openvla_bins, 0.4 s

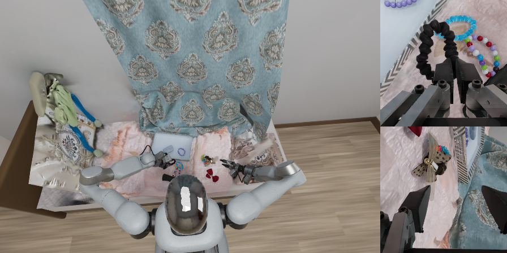R 243 275 1461, -78 -18 60, -36 -65 -67, 60. L -150 296 1482, 44 28 86, 46 75 -48, 8. Camera 1493, -1 -53 -85

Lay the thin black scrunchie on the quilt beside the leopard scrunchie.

128 128 128 128 128 128 156 198 100 144 134 130 114 0
